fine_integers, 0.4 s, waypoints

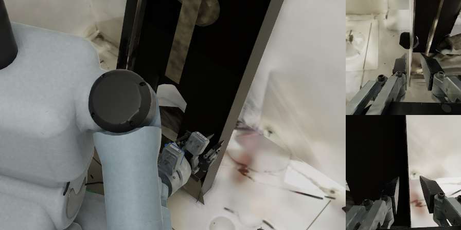R 233 -347 290, 82 -40 -41, -42 -91 3, 31. L 358 0 208, 59 -30 -75, -42 -91 3, 20. Camera -420 -401 1423, 52 14 -84, 26 -97 0
23338,-34666,29035,23857,-5084,15400,3147,35764,8,20844,27151,-5899,10236,2003

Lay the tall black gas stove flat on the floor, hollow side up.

27521,-36881,19620,23855,-5136,15443,2975,41430,-2874,18475,27140,-5858,10211,1861
